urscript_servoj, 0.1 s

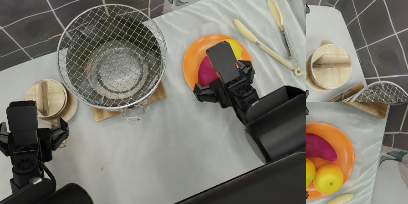R joints 22 -2 18 -149 15 89 -4, 302 -179 104, 57 -7 -82, 13 -98 18, 107. L joints 23 12 -9 -153 -42 81 -33, 332 276 161, 68 7 -72, -19 -94 -28, 107. Camera 165 44 841, 17 -6 -98, -34 -94 0
servoj([0.3842, -0.0424, 0.3195, -2.6045, 0.2535, 1.5593, -0.0716]) # right
rq_move(0) # right
servoj([0.4009, 0.2149, -0.1548, -2.6713, -0.7407, 1.4213, -0.5727]) # left
rq_move(0) # left

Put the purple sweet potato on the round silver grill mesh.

servoj([0.4679, 0.2066, -0.2591, -2.6911, -0.8031, 1.4361, -0.4861]) # left
